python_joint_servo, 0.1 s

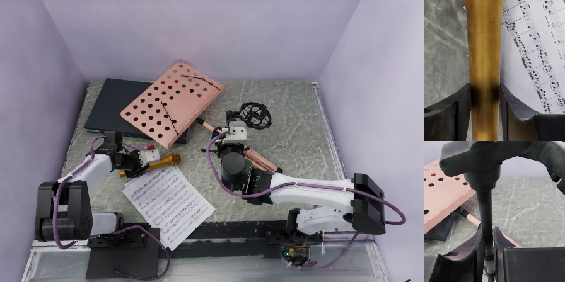R joints 71 71 46 22 72 0, 251 -69 289, 100 -1 -2, -1 -100 4, 9. L joints 0 76 34 -27 31 70, 253 245 40, 31 -53 -79, -94 -30 -17, 30. Camera -178 7 959, 51 -3 -86, -2 -100 2
right.servo_j([1.246, 1.231, 0.802, 0.380, 1.252, 0.005])
right.gripper.move(0.009)
left.servo_j([0.003, 1.321, 0.588, -0.464, 0.548, 1.215])
left.gripper.move(0.030)

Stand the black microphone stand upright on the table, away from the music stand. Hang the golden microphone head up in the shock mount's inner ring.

right.servo_j([1.181, 1.168, 0.828, 0.312, 1.304, 0.005])
right.gripper.move(0.000)
left.servo_j([0.038, 1.194, 0.556, -0.583, 0.563, 1.263])
left.gripper.move(0.000)
